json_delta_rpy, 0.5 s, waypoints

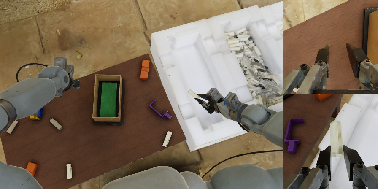R 364 -344 295, 61 37 -71, 52 -86 0, 19. L 578 165 285, 25 -8 -97, -31 -95 0, 27. Camera 98 -5 1447, 29 -9 -95, -29 -96 0

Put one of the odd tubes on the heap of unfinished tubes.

{"right": {"position": {"x": 0.5, "y": -202.5, "z": -1.0}, "rotation": {"roll": -0.5, "pitch": 0.3, "yaw": -16.8}, "grip": 0.00}, "left": {"position": {"x": 0.1, "y": 0.0, "z": -0.1}}}
